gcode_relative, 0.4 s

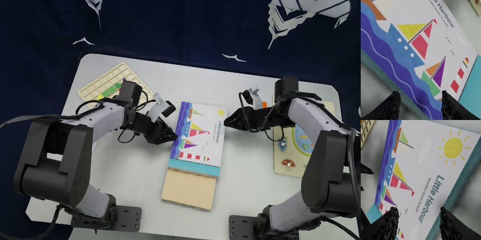R 305 -124 88, 9 73 -68, 23 -68 -70, 40. L 260 63 67, 2 -78 -63, -68 -47 56, 41. Camera -13 22 793, 41 2 -91, 8 -100 1

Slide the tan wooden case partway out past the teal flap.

T1 G91 G1 X-23.4 Y0.4 Z13.8 A-1.8 B-0.3 C1.8 S16.1
T2 G91 G1 X-46.5 Y6.1 Z9.1 A0.7 B-7.9 C-7.7 S15.7
